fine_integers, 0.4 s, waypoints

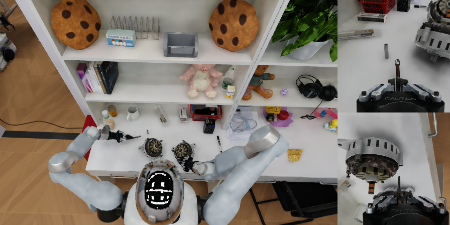R 339 -78 129, 46 51 -73, -89 32 -33, 13. L 528 268 44, 24 -78 -58, -95 -30 0, 10. Camera -143 -26 1368, 57 2 -82, 5 -100 1
33887,-7756,12903,-14924,18697,1550,1349,52778,26767,4422,19310,-14189,9920,1024

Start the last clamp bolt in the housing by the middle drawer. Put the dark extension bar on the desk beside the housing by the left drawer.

34100,-7405,11941,-14802,18418,1651,0,52930,26869,3058,19280,-14162,10022,0
